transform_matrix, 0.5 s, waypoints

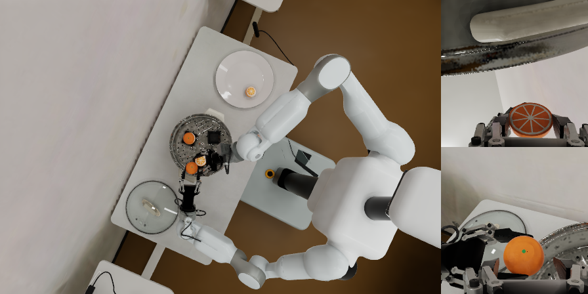R 580 157 318, 50 55 -67, 55 -80 -25, 69. L 592 174 304, 33 -92 21, 92 37 16, 53. Camera 511 78 1466, 1 -4 -100, -89 -45 1
right matrix: 0.670 0.548 0.501 0.580 0.244 -0.799 0.549 0.157 0.702 -0.246 -0.669 0.318; gripper: 0.069
left matrix: 0.223 0.917 0.331 0.592 -0.145 0.367 -0.919 0.174 -0.964 0.157 0.215 0.304; gripper: 0.053

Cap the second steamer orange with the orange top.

right matrix: 0.669 0.549 0.501 0.593 0.242 -0.799 0.551 0.171 0.703 -0.247 -0.667 0.303; gripper: 0.070
left matrix: 0.222 0.917 0.332 0.592 -0.148 0.368 -0.918 0.174 -0.964 0.154 0.217 0.303; gripper: 0.043
